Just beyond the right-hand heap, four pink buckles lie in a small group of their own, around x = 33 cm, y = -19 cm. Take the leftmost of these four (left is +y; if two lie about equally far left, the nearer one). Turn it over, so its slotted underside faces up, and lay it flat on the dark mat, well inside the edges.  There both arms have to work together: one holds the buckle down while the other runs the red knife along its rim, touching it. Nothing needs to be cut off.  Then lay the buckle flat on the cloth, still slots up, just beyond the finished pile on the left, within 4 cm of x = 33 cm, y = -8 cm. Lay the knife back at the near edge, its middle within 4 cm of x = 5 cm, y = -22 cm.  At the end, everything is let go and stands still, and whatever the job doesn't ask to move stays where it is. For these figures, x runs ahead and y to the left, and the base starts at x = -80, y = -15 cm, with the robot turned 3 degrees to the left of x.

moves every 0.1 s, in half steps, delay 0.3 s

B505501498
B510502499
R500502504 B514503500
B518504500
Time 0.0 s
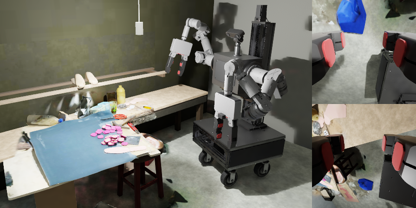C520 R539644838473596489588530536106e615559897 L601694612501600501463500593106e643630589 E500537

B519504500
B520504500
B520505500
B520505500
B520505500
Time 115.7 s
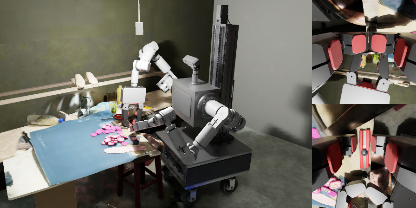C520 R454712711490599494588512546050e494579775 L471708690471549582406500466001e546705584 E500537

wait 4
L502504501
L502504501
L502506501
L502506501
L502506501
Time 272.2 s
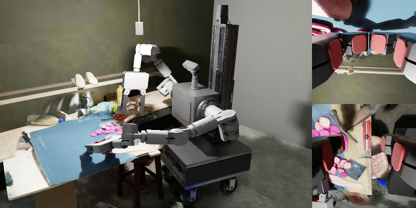C520 R458684708488599494591514540106e499586775 L406710632446541574419499441001e531666568 E500537

L500506500
L499506502
L498506499
L500506500
L500506500
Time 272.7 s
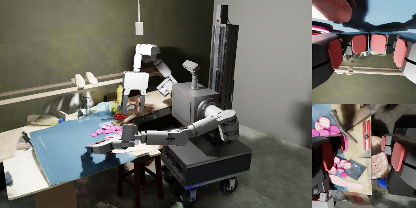C520 R458684708488599494591514540106e499586775 L406711632446541574419500441001e531666567 E500537

L499506497
L498506499e498492504
L500506500
L500506500
L500506500
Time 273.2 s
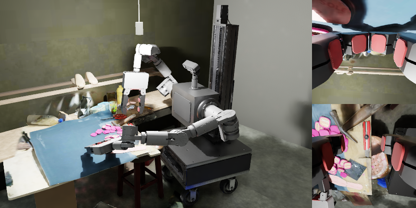C520 R458684708488599494591514540106e499586775 L405712631446540574419500441001e531666567 E500537

L500500500
hold
hold
hold
hold
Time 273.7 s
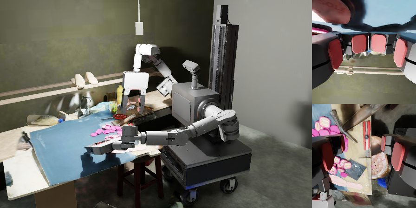C520 R458684707488599494591514540106e499586775 L405712632446540574419499441001e531666567 E500537

L500500500
hold
hold
hold
hold
hold
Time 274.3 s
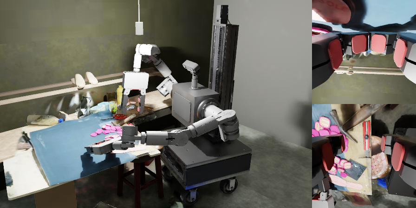C520 R458684707488599494591514540106e499586775 L405712632446540574419500441001e532666567 E500537

hold
L500500504
L500500504
L500502504
L500502504
L500502504
L498502504
L500502504
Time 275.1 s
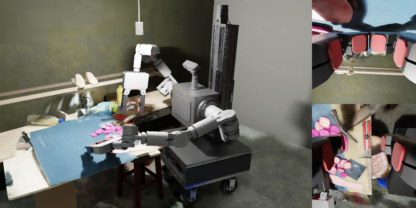C520 R458684707488599494591514540106e499586775 L406712633446540574419500441001e532668567 E500537

L500500506
L500502506e498504504
L500502504
L500502504
hold
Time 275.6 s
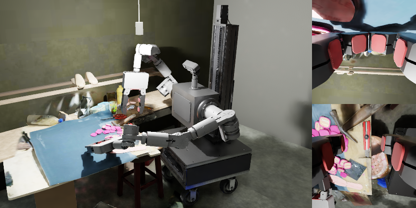C520 R458684707488599494591514540106e499586775 L405712634446540574419500441001e532670566 E500537

L499500502
L500500504
L500502506
L500502504
L500500504
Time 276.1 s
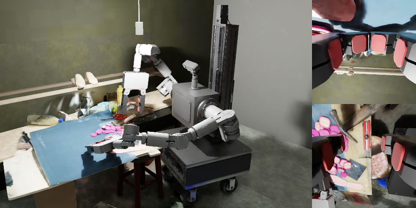C520 R458684707488599494591514540106e499586775 L405712635446540574419500441001e532671567 E500537

L500500506
hold
L500502504
L500502504
L500502504
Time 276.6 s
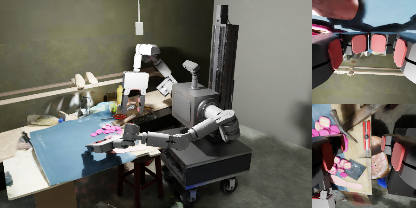C520 R458684707488599494591514540106e499586775 L405711636446540574419500441001e533672567 E500537

L500500506
L500502506
L500502504
L500500504
L500502504
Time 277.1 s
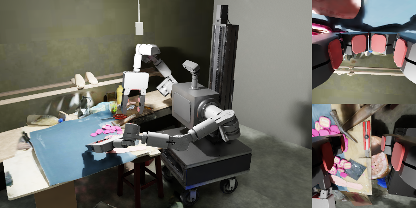C520 R458684707488599494591514540106e499586775 L405712637446540574419500441001e533673567 E500537

L500500506
L500500506
L500502504
L500502504
L500502504
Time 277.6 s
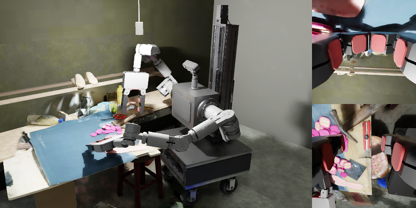C520 R458684707488599494591514540106e499586775 L406712638446540574419500441001e533674567 E500537

L500500504
L498500504
L500502504
L500500504
L500502506e498508510
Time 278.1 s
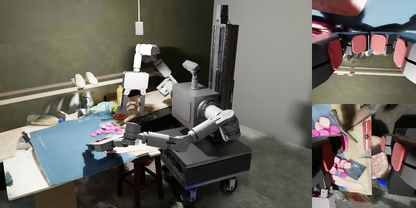C520 R458684707488599494591514540106e499586775 L406712639446540574419500441001e533675567 E500537

L500502506e498508510
hold
L501500503
L500500504
L500502504
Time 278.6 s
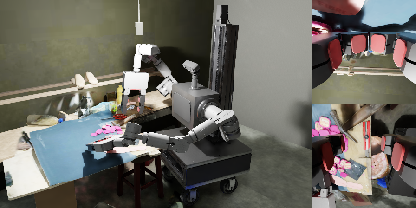C520 R458684707488599494591514540106e499586775 L405712639445540573420499440001e533677568 E500537

L500502504
L500502506
L500500500
L500500500
hold
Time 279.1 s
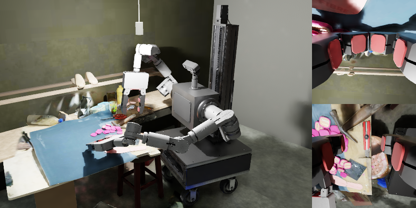C520 R458684707488599494591514540106e499586775 L405712640445540573420499440001e533677568 E500537

hold
L500494494
L503488488
L502476484
L502464479
L512444470
L522432463
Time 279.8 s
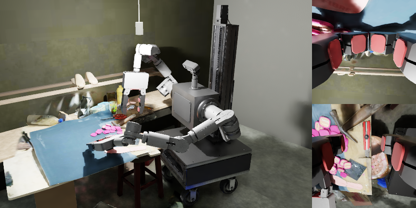C520 R458684707488599494591514540106e499586775 L406711640446541573419500441001e533676567 E500537

L528430459500500500540
L532430459500500500540
L533444462500500500540
L532456465500500500540
L519478480500500500540
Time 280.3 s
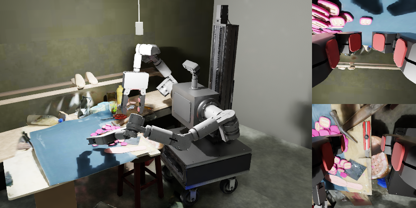C520 R458684708488599494591513540106e499586775 L410696631446541573419500441024e535670562 E500537

L507496494500500500533e499508502
L502502501500500500522e497508507
L500504500500500500509
hold
hold
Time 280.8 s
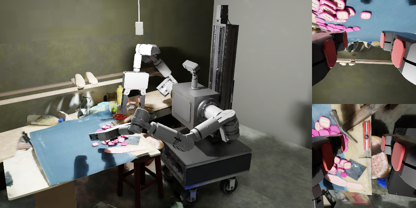C520 R458684707488599494591514540106e499586775 L415687624445541573420500440101e537668557 E500537

hold
hold
hold
hold
hold
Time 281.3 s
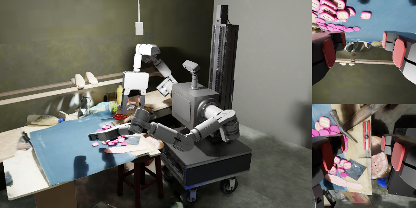C520 R458684707488599494591514540106e499586775 L415687625445541573420500440106e537668557 E500537

hold
hold
hold
hold
hold
